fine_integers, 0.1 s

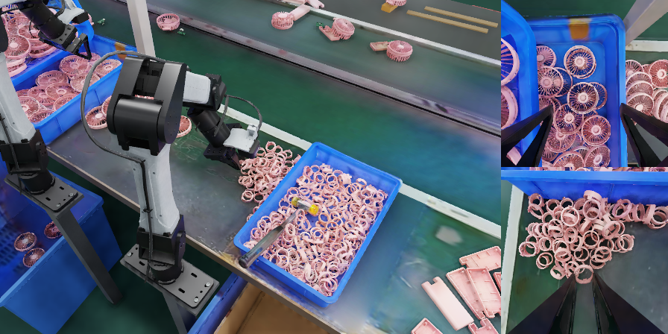R 317 -178 54, 22 -42 -88, -97 -16 -17, 25. L 346 429 151, 40 1 -92, 4 -100 1, 97. Camera -215 -559 775, 55 36 -75, 55 -84 0
31664,-17796,5394,21706,-19108,6752,2536,34617,42912,15051,30701,698,6430,9737

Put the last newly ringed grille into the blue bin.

31908,-17662,6438,21808,-19333,6926,1408,34613,42916,15044,30691,694,6441,9820
